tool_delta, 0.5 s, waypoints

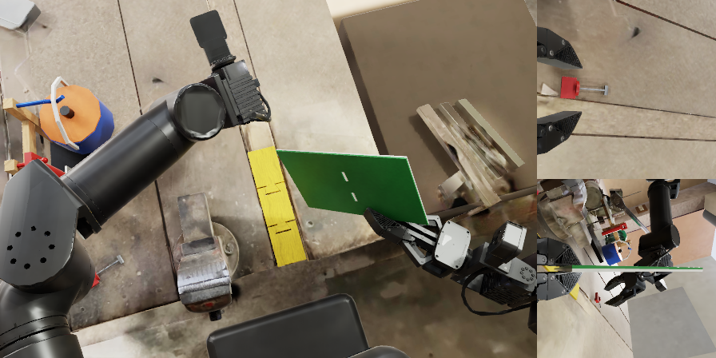R 182 765 137, -88 2 48, 47 28 84, 5. L -88 832 389, -17 91 39, 92 0 39, 58. Camera 890, 0 97 25, 100 0 0

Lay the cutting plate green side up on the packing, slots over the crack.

R457445512506494570495 L500500500500500500499
